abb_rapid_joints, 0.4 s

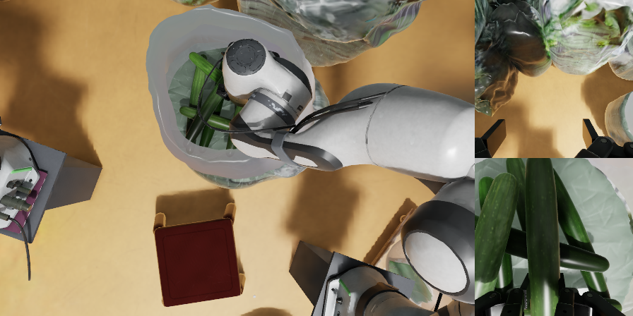R joints 27 42 25 -112 -32 143 68, 362 -21 471, -2 -8 -100, 9 -99 8, 33. L joints 6 -62 5 -162 2 127 7, 350 536 888, 46 2 -89, 2 -100 -2, 88. Camera 169 -14 1431, 5 -4 -100, 35 -94 6
T_ROB_R: MoveAbsJ [26.5,42.3,24.8,-112.3,-32.4,143.0,67.7], vmax, fine, tool0;
T_ROB_R: g_MoveTo 32.7;
T_ROB_L: MoveAbsJ [5.8,-62.4,5.0,-161.9,2.1,126.7,7.1], vmax, fine, tool0;
T_ROB_L: g_MoveTo 88.4;

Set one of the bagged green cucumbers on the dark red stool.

T_ROB_R: MoveAbsJ [19.8,44.2,36.7,-90.5,-13.4,111.1,44.3], vmax, fine, tool0;
T_ROB_R: g_MoveTo 0.0;
